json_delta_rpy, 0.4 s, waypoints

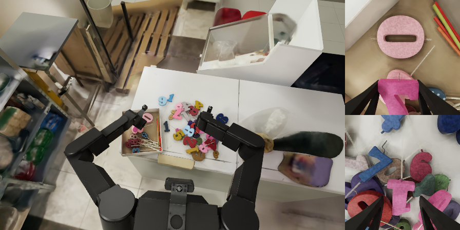R 518 -147 37, 12 -8 -99, -32 -95 4, 53. L 504 257 42, 22 -10 -97, -50 -87 -3, 55. Camera 6 22 1140, 46 3 -89, 8 -100 1

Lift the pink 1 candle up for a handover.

{"right": {"position": {"x": -1.3, "y": 0.9, "z": -13.8}, "rotation": {"roll": -0.5, "pitch": 0.3, "yaw": 0.0}}, "left": {"position": {"x": -0.4, "y": -7.5, "z": -16.4}, "rotation": {"roll": 0.1, "pitch": 0.5, "yaw": -0.6}, "grip": 0.49}}
